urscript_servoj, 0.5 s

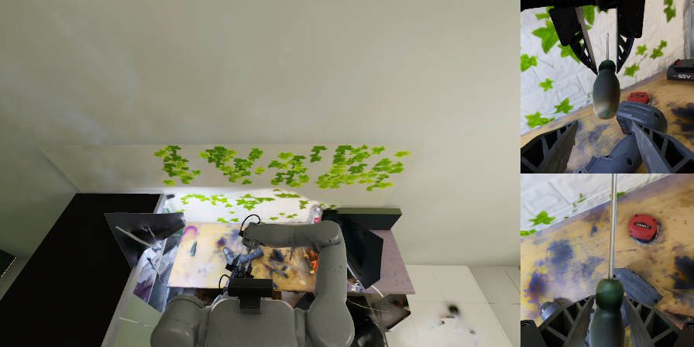R joints -8 -75 -20 -91 158 -17 -60, 439 44 156, 35 7 -93, -32 -93 -19, 26. L joints 123 -75 -68 -107 15 0 14, 358 80 128, 94 -21 -25, -28 -91 -31, 49. Camera -103 -43 1277, 67 4 -74, 3 -100 -3
servoj([-0.1417, -1.3038, -0.3470, -1.5846, 2.7662, -0.2905, -1.0449]) # right
rq_move(171) # right
servoj([2.1399, -1.3141, -1.1831, -1.8671, 0.2655, 0.0073, 0.2462]) # left
rq_move(95) # left

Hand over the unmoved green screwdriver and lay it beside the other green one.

rq_move(255) # right
servoj([2.0211, -1.3380, -1.1723, -1.8122, 0.2548, 0.0419, 0.1963]) # left
rq_move(227) # left
